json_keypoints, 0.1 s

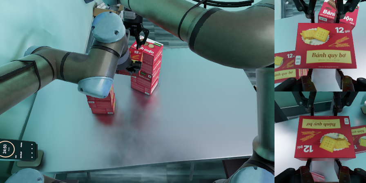R 528 29 328, -41 8 -91, 19 98 1, 48. L 415 52 324, 41 -8 -91, -19 -98 0, 48. Camera -111 8 884, 61 -1 -79, 0 -100 0
{"right": {"points": [576.8, 19.0, 437.0, 521.2, -4.6, 327.8, 534.0, 62.6, 328.2]}, "left": {"points": [366.0, 61.1, 432.5, 409.1, 18.7, 323.4, 421.8, 85.5, 323.7]}}

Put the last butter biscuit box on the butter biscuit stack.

{"right": {"points": [576.2, 37.6, 431.8, 520.6, 12.5, 322.9, 531.9, 80.1, 323.1]}, "left": {"points": [365.4, 75.1, 431.4, 409.4, 32.8, 322.7, 421.0, 99.7, 322.6]}}
